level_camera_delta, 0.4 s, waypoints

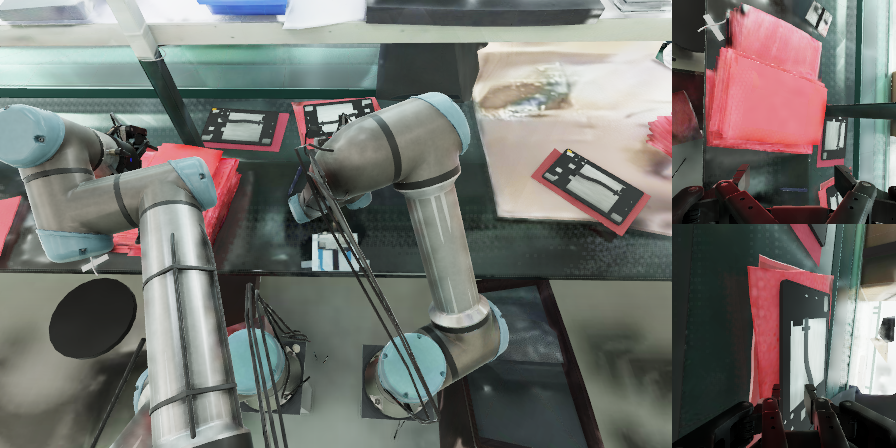R 19 882 856, 2 59 81, -8 -81 59, 29. L -379 589 465, 0 87 50, 0 -50 87, 88. Camera 930, -1 87 50, 100 1 0

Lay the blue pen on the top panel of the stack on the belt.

R506449459500499500501 L500500500500500500500
